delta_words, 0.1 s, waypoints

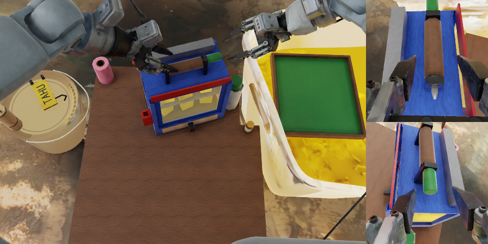R 114 664 487, -78 63 1, -26 -34 90, 46. L -28 667 452, 68 71 19, 27 0 -96, 49. Camera 969, 0 92 40, 100 0 0

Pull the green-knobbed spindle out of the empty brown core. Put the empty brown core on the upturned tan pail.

R left 1 down 1 tipaway 0 close 1 L down 1 open 1
